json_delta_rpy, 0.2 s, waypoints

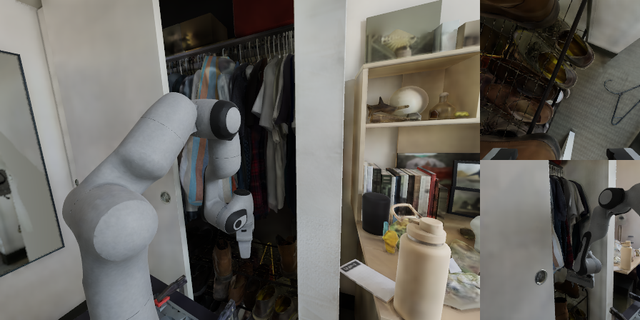R 515 17 -44, 16 10 -98, -85 -50 -18, 57. Camera -158 -408 490, 83 53 -17, 52 -85 -6

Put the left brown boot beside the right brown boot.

{"arm": {"position": {"x": -3.4, "y": 44.3, "z": 3.8}, "rotation": {"roll": -1.0, "pitch": 1.8, "yaw": 0.4}}}
